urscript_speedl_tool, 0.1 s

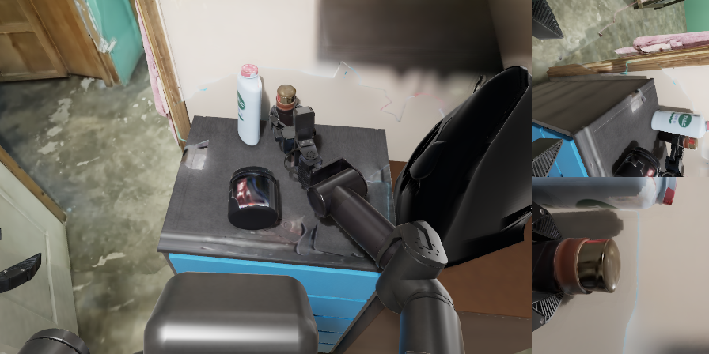R 53 771 770, -21 16 97, 98 0 21, 54. L -460 672 311, 39 57 72, 88 -1 -47, 103. Camera 867, 0 82 57, 100 0 0

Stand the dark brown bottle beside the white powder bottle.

speedl(in_tool([-0.019, -0.002, -0.006, 0.00, 0.00, 0.00]), a=5) # right
rq_move(203) # right
speedl(in_tool([0.000, 0.000, 0.000, 0.00, 0.00, 0.00]), a=5) # left
rq_move(0) # left
